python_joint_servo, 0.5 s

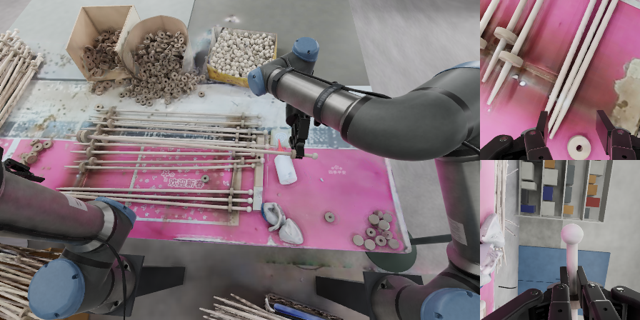R joints -55 -141 -63 -156 125 82, 376 -128 169, -100 1 0, 0 -12 99, 10. L joints -15 -86 -125 -78 80 140, 253 676 102, 9 -35 -93, -90 -42 8, 48. Camera 71 4 748, 43 6 -90, 7 -100 -4
right.servo_j([-0.958, -2.465, -1.101, -2.717, 2.189, 1.435])
right.gripper.move(0.010)
left.servo_j([-0.261, -1.501, -2.187, -1.358, 1.390, 2.446])
left.gripper.move(0.048)

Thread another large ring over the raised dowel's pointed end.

right.gripper.move(0.000)
left.servo_j([-0.268, -1.459, -2.425, -0.831, 1.567, 2.297])
